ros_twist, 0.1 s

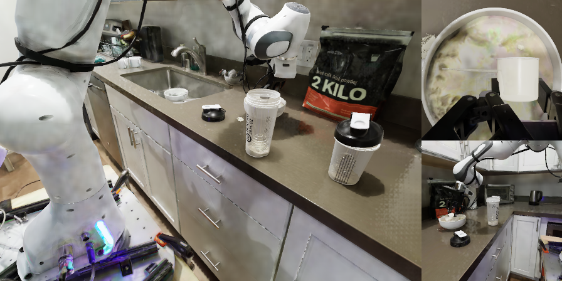R 702 29 73, 24 32 -91, 97 0 26, 45. Camera -22 -468 387, 56 66 -51, 76 -65 -1

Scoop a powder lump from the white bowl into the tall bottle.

twist: {linear: {x: 0.000, y: 0.000, z: 0.000}, angular: {x: 0.00, y: 0.00, z: 0.00}}
gripper: {position: 0.004}
